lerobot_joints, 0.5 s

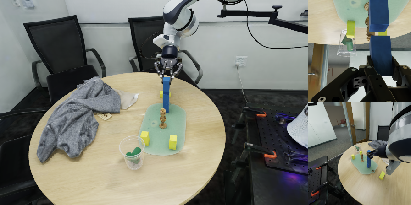R joints -61 51 39 -94 17 104 -132, 556 -112 191, -8 82 -56, -100 -10 0, 29. Camera 405 574 651, 23 -73 -64, -96 -27 -3
{"j1.pos": -60.9, "j2.pos": 51.1, "j3.pos": 38.7, "j4.pos": -94.3, "j5.pos": 17.1, "j6.pos": 103.9, "j7.pos": -131.7, "grip.pos": 33}

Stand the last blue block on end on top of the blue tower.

{"j1.pos": -60.0, "j2.pos": 53.5, "j3.pos": 37.9, "j4.pos": -92.5, "j5.pos": 15.8, "j6.pos": 104.0, "j7.pos": -131.8, "grip.pos": 0}
